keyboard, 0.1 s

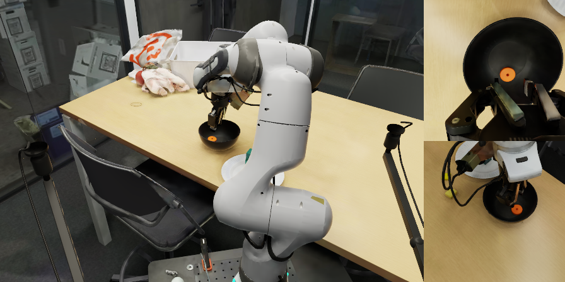R 10 763 1190, -14 99 5, -44 -1 -90, 48. Camera 842, 0 57 82, 100 1 0

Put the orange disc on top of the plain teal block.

> a1 f5
